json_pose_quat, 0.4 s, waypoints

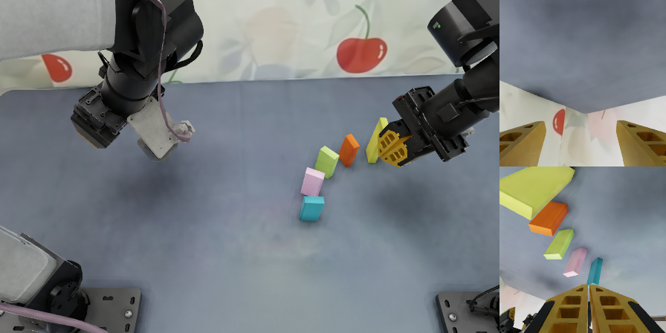R 205 -144 123, 5 43 -90, -86 -44 -26, 0. L 264 269 125, 27 47 -84, -86 50 0, 61. Camera -101 58 537, 56 0 -83, 1 -100 1
{"right": {"position": [0.205, -0.144, 0.123], "rotation": [0.204, -0.843, 0.489, 0.089], "gripper": 0.000}, "left": {"position": [0.264, 0.269, 0.125], "rotation": [0.246, -0.477, 0.831, 0.143], "gripper": 0.061}}

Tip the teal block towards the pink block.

{"right": {"position": [0.152, -0.105, 0.104], "rotation": [0.125, -0.934, 0.317, -0.104]}, "left": {"position": [0.265, 0.269, 0.126], "rotation": [0.246, -0.477, 0.831, 0.144]}}
